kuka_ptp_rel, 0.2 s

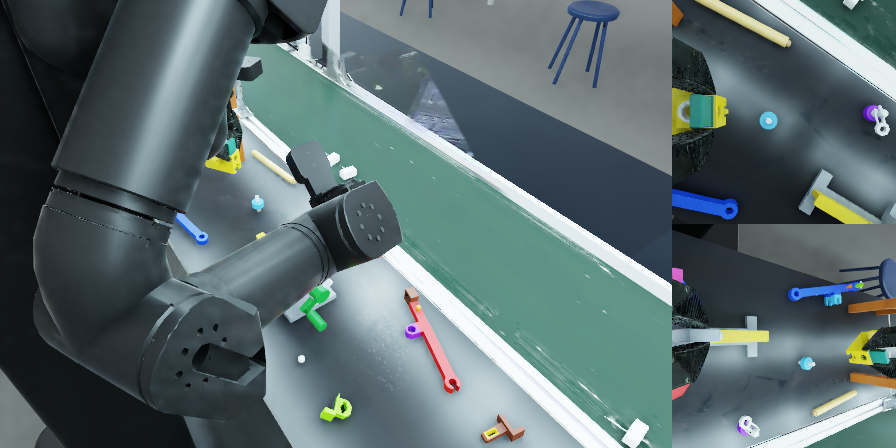R joints 41 -23 13 -124 34 3 63, 116 -44 125, -2 71 -71, 100 3 0, 12. L joints 39 74 -7 -147 42 65 4, 142 269 129, 10 -15 -98, -84 -55 0, 30. Camera -169 -601 717, 42 62 -66, 83 -56 0

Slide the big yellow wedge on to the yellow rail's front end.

R: PTP_REL {A1 0.11, A2 -0.20, A3 0.18, A4 -0.07, A5 -0.09, A6 0.13, A7 -0.19}
R: GRIP(0.0)
L: PTP_REL {A1 -0.17, A2 0.35, A3 -0.48, A4 0.21, A5 -0.70, A6 -0.64, A7 -0.52}
L: GRIP(0.0)
